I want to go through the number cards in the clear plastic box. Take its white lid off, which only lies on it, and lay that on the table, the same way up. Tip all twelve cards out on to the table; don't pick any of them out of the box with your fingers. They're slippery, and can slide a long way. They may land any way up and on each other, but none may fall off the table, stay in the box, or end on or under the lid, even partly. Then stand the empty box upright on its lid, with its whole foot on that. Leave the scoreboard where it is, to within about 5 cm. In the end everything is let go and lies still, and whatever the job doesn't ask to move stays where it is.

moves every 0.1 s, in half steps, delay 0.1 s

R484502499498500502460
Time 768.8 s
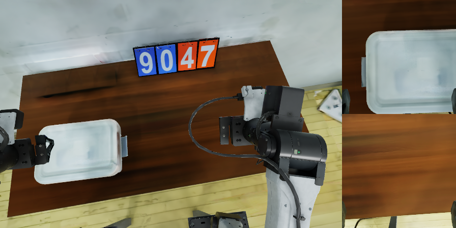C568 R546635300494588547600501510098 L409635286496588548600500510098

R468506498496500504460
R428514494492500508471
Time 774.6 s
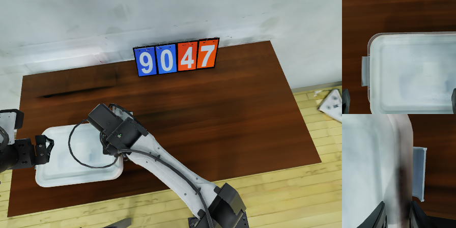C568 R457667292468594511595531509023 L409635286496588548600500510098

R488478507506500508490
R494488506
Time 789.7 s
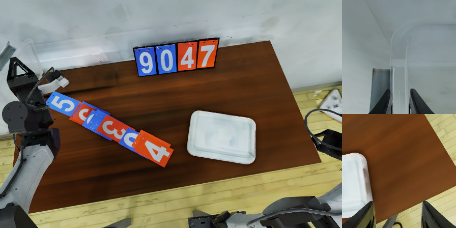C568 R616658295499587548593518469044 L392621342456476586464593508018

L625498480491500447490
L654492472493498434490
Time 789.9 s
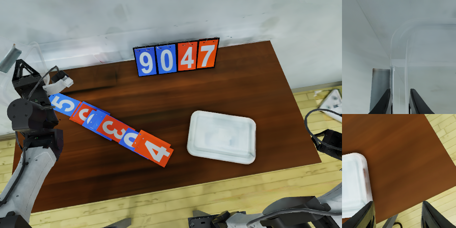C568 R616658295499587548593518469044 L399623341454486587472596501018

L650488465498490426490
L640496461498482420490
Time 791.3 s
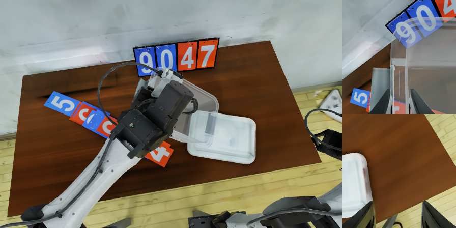C568 R616658295499587548593518469044 L488636325483560578585548481018

L650646471479486431490
L634652467477488441490
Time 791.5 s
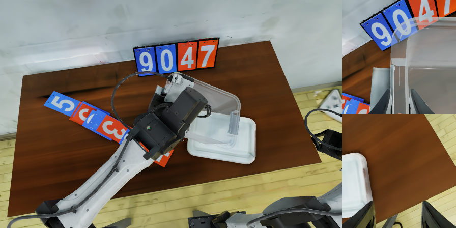C568 R616658295499587548593518469044 L500641324495562578594530482018

L618662464470490452490
L586646468472490467490
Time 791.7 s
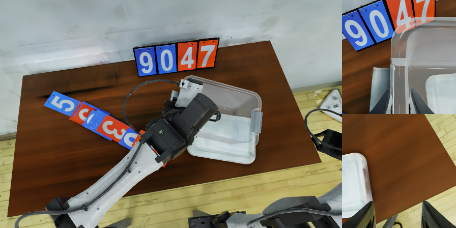C568 R616658295499587548593518469044 L511647323506563577597513482018

L560624471475490477490
L533596476481492489490
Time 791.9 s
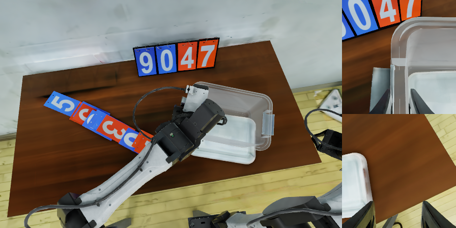C568 R616658295499587548593518469044 L516653322511565575598505482018

L519578479484492495490
L513574481484494499490
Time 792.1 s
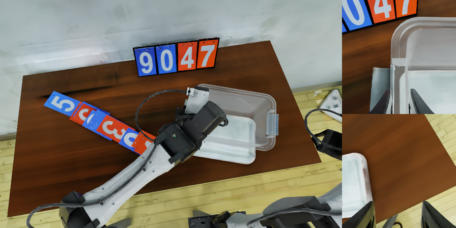C568 R616658295499587548593518469044 L519656321514566574599499483018

L511574481486494503490
L511574481486496503490
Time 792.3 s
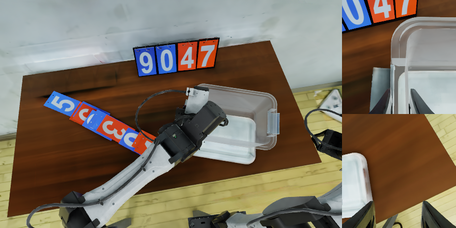C568 R616658295499587548593518469044 L519656321514566574599498483018

L509574482486496505490
L509566484488496505490
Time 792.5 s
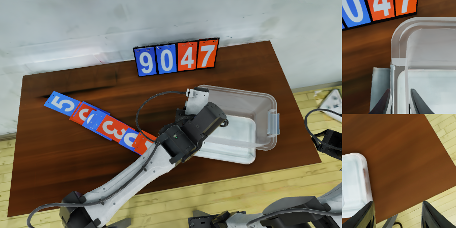C568 R616658295499587548593518469044 L519657321514567573599497484018

L504542490492498504490
L500516494
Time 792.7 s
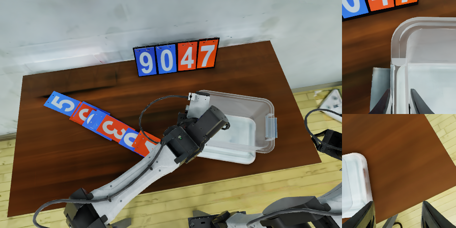C568 R616658295499587548593518469044 L521664319512570570599499485018

hold
L498494500
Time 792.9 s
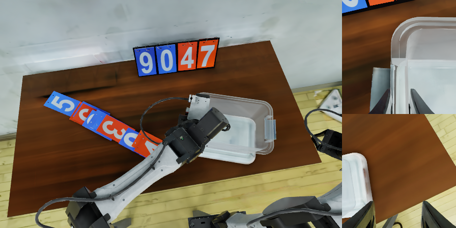C568 R616658295499588548593518469044 L521666319511571570599499485018

L498494500
L498494500
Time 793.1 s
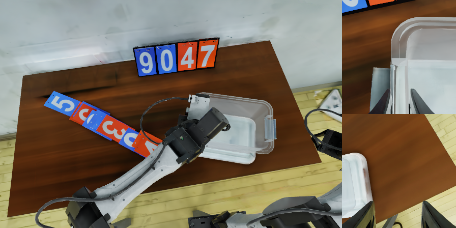C568 R616658295499588548593518469044 L521666319511571570599499485018

L498494500
L498494500
L498494502
L498494502
L498494502
L498494500
L502502502
L504510500
L504522500
L504536500500502500490
L504534500
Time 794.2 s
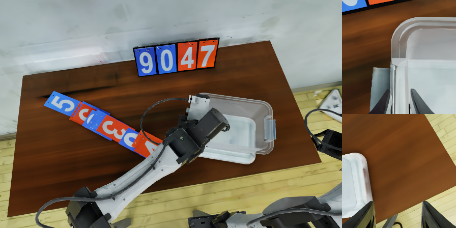C568 R616658295499588548593518469044 L521667319511571570599498485018

L502526498
L504514500
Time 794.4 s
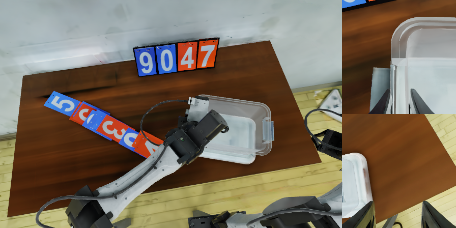C568 R616658295499588548593518469044 L521670319511571569599499485018

L504510500
L504508500
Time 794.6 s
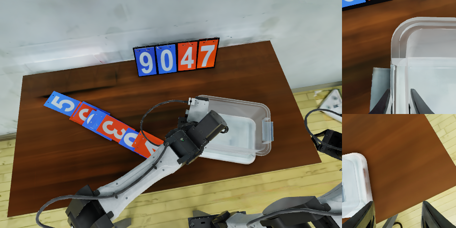C568 R616658295499588548593518469044 L521670319511571569599499485018

L504508500
L504508500
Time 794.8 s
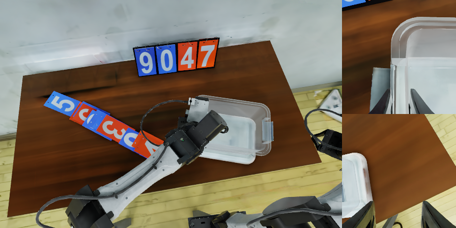C568 R616658295499588548593518469044 L521670319511571570599499485018

L502506500
L502506500
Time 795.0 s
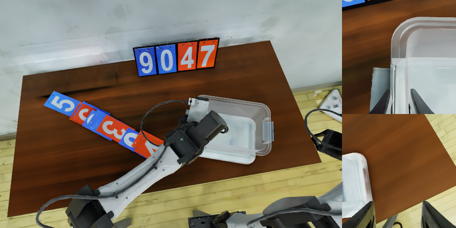C568 R616658295499588548593518469044 L521671319512571570599499485018

L502504500
L502504500
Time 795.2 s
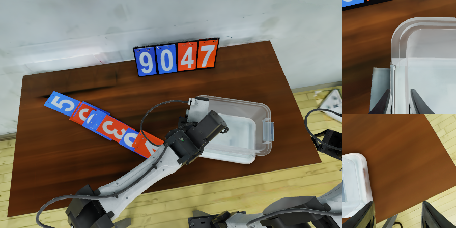C568 R616658295499588548593518469044 L521671319512571570599498485018

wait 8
L500504500500500500526
L500504500500500500526
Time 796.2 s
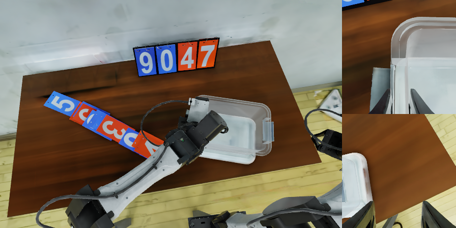C568 R616658295499588548593518469044 L521671319512571570599498485021

L498504498500500502520
L494508496
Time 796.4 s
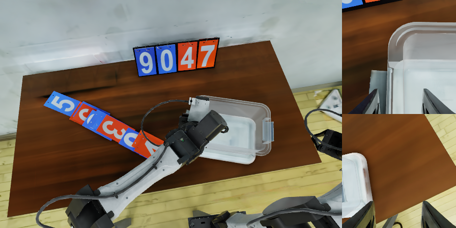C568 R616658295499588548593518469044 L522670320513570570599497485042

L494508496
L494508496
L494490498
L494472498
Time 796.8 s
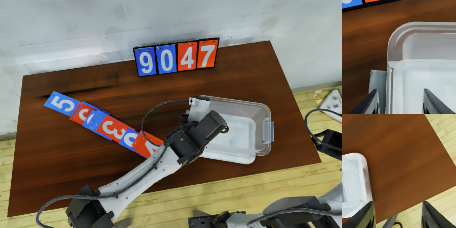C568 R616658295499588548593518469044 L522670319513570570599498484043

L496420500
L502368506504500494500
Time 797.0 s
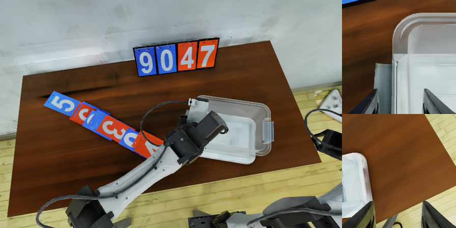C568 R616658295499588548593518469044 L520670318510573568599501484043

L466362496506494492500
L429386484506490492500
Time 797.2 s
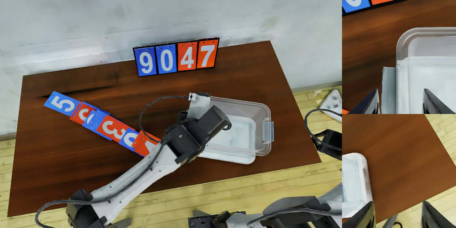C568 R616658295499588548593518469044 L519659317510573568599500484043

L382422466504486496500
L354422461506482492500
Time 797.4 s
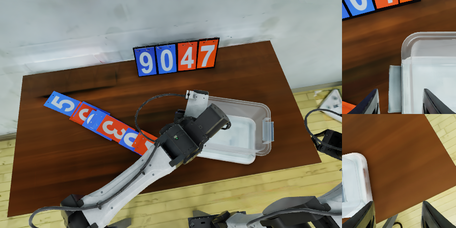C568 R616658295499588548593518469044 L515654314509573567599501485043

L334428462508480492500
L336436462508478492500
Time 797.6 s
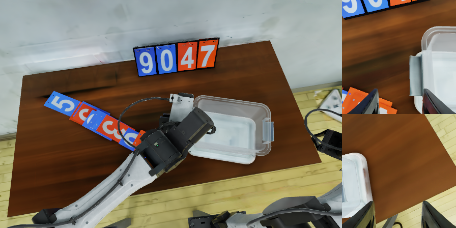C568 R616658295499588548593518469044 L507651311508573567599501487043

L340448460506480494500
L342456458504480496500
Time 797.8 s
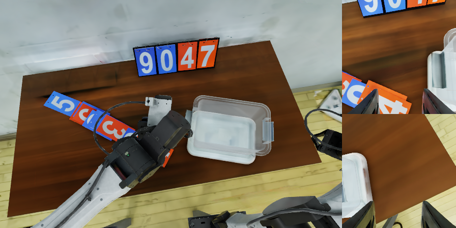C568 R616658295499588548593518469044 L490645306505572569600499494043

L340462454502482500500
L344462452502484500500
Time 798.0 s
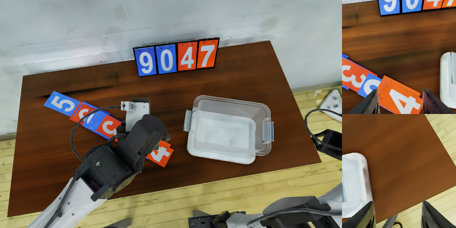C568 R616658295499588548593518469044 L477642303501571570600498501043

L362466455502488500500
L378472458502490500500
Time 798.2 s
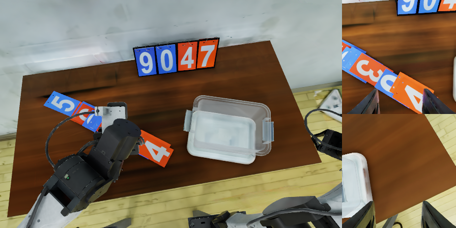C568 R616658295499588548593518469044 L464639299497571571600497506043

L413484470
L441492477
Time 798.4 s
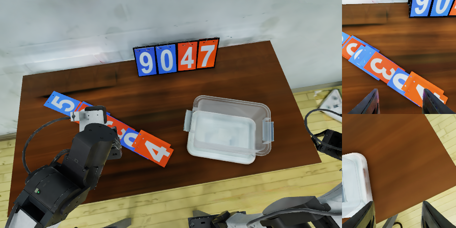C568 R616658295499588548593518469044 L456636296495570571599497510043

L469500486
L482502491
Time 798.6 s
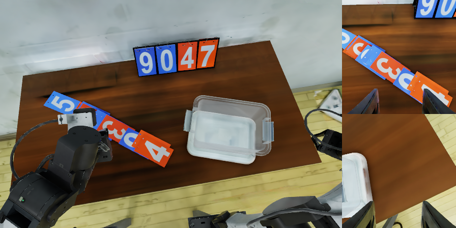C568 R616658295499588548593518469044 L451635295495570572599496511043

L488502493
L488500495
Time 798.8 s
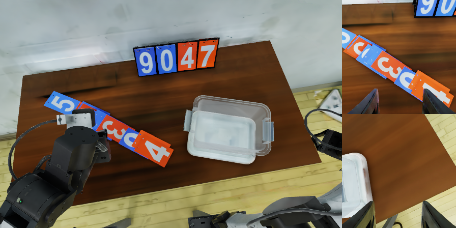C568 R616658295499588548593518469044 L450635294495570571599497510043

L488500495
L488500495
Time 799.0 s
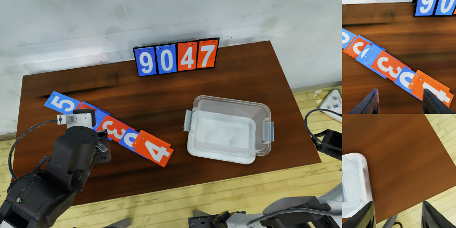C568 R616658295499588548593518469044 L450636294496570571600497509043

L490498496
L494498498
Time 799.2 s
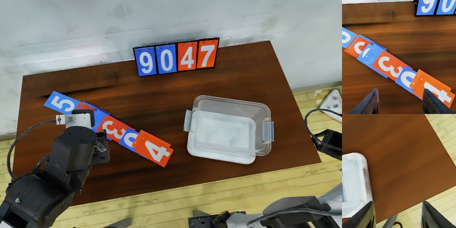C568 R616658295499588548593518469044 L449636294495571571600497509043

hold
hold
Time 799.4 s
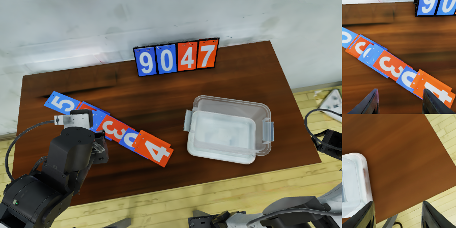C568 R616658295499588548593518469044 L449635294495570571600497509043

hold
hold
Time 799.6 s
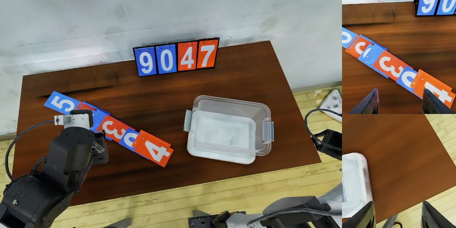C568 R616658295499588548593518469044 L449635294495570571600497509043

hold
hold
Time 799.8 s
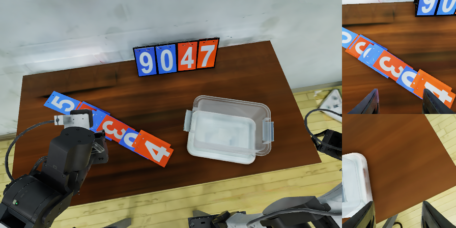C568 R616658295499588548593518469044 L449635294495570571600497509043

hold
hold
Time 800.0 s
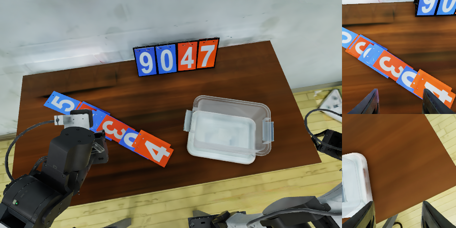C568 R616658295499588548593518469044 L449635294495570571600497509043

hold
hold
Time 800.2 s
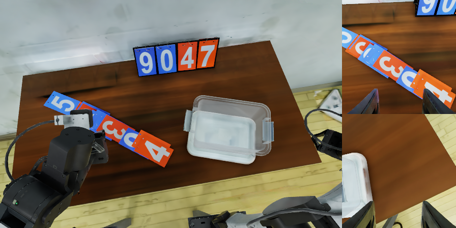C568 R616658295499588548593518469044 L449635294495570571600497509043

hold
hold
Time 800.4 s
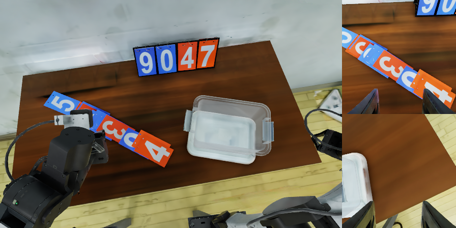C568 R616658295499588548593518469044 L449635294495570571600497509043

hold
hold
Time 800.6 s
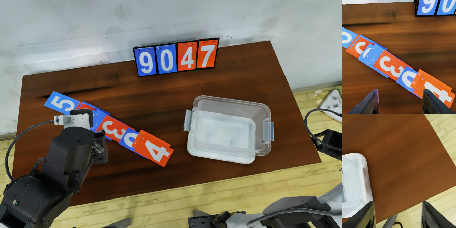C568 R616658295499588548593518469044 L449635294495570571600497509043

done
